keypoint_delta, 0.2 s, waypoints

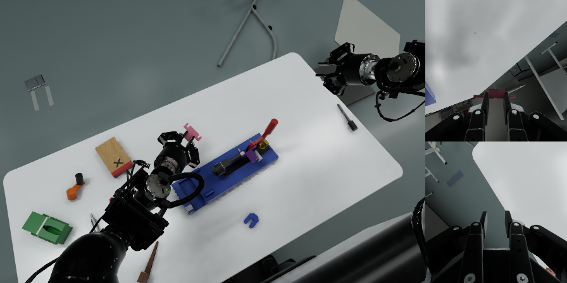R 316 641 551, -36 71 60, -17 59 -79, 29. L -74 754 391, 25 53 81, -77 -41 50, 22. Camera 847, 0 89 45, 100 0 0

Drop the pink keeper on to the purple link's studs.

R500500500501497504499503496 L513491499521509487483495507
